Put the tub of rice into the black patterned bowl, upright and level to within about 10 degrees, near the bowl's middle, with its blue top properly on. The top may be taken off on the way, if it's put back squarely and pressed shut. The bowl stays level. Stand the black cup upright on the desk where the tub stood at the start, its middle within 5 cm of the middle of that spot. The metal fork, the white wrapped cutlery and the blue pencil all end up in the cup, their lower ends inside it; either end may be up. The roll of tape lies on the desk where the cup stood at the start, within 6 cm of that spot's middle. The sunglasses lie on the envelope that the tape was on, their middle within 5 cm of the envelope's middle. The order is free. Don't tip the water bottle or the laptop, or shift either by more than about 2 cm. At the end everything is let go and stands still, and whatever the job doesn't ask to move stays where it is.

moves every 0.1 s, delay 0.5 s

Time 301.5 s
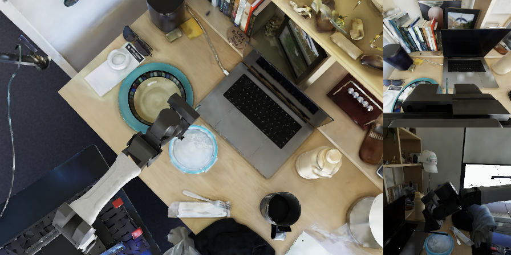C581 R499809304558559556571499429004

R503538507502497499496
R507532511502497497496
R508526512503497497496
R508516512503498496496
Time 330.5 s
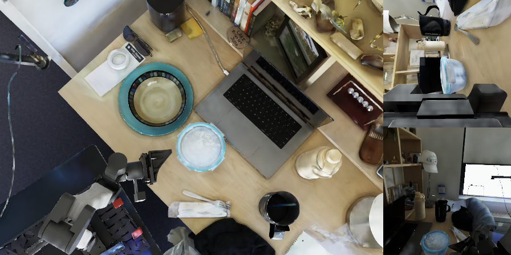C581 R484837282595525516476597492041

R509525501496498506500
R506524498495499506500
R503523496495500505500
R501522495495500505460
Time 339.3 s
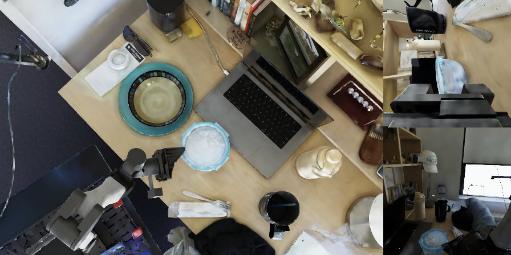C581 R494840285592536516465593490018

R510471501501501514490
R511470500502501514490
R511468501502502513490
R512468502503502512490
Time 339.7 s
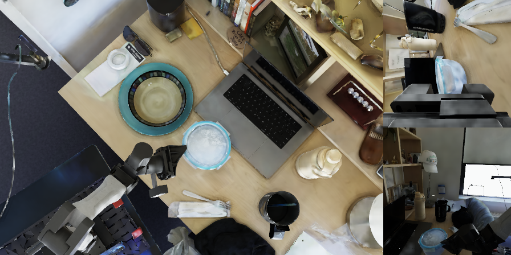C581 R496836286586549514453587485018

R510465504503502508490
R507460504504502504490
R504454504505502500490
R504448504507503497490
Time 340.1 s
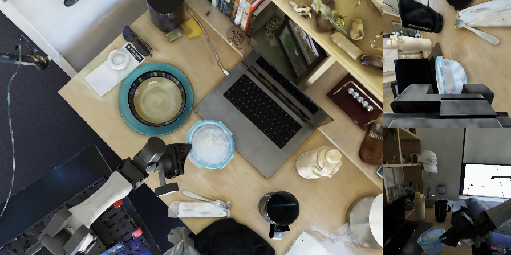C581 R500831286577563511439577481018

R507447506508503494490
R509446507510503492490
R512449509511504490490
R514451510512504489490
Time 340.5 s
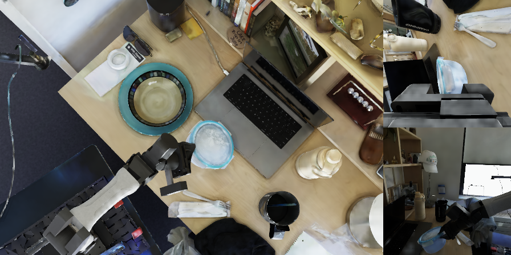C581 R502827285568573508430568478018

R516452511513504488490
R517452511513504487490
R517453512513504487490
R517453512513504487490
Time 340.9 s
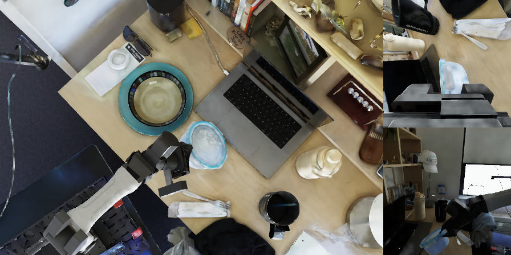C581 R500824284563578506426562475017

R516454512513504487490
R515458510512504488490
R513463508511503489490
R512469506509503490490
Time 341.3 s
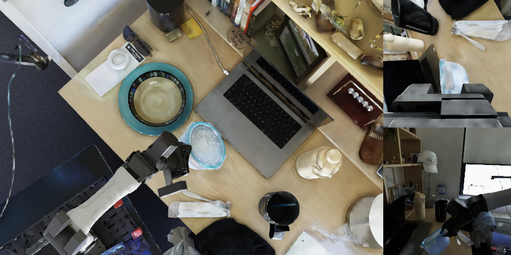C581 R499824284562578505425561474017

R510474505507502491490
R508482505505501493490
R507489504503501496490
R504496503
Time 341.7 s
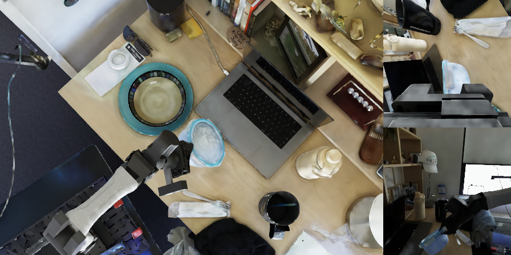C581 R501820285564577507426564478017

R501500502
R500503501
R500504500
R500504500
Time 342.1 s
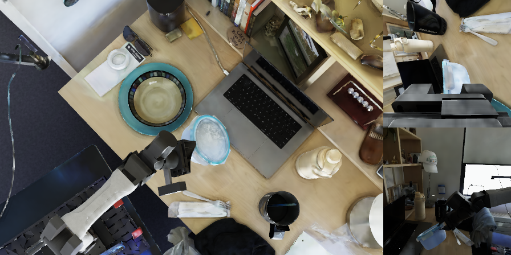C581 R503813286569571510430570484017

R499504500
R499504500
R500504500
R500504500
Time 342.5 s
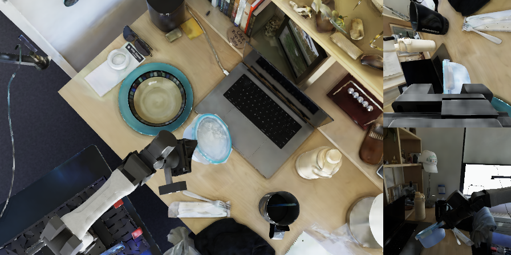C581 R504812287571570511431571485017

R499504500
R499504501
R498499502
R497495504
R494484507
R490475511
R486471516499498501490
R483475518498497502490
R479487520496494503490
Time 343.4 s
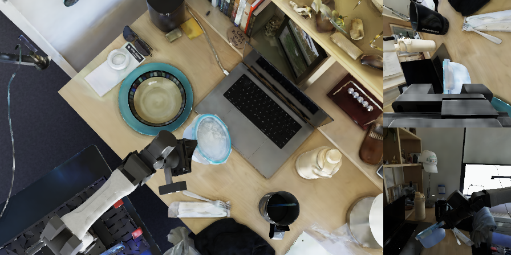C581 R504812287571570511432571485017

R476499521494491505490
R472512524492485506490
R469519528492480506490
R466520533492475505490
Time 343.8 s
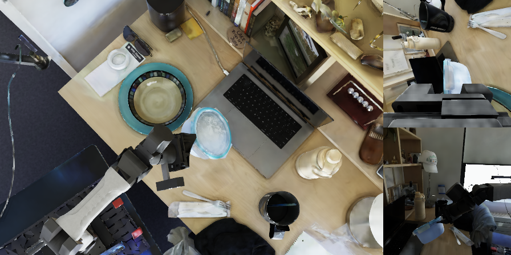C581 R502800291573567514434574487017

R464518539493472504490
R463515543495471503490
R463511546497470503490
R464506547499469502490
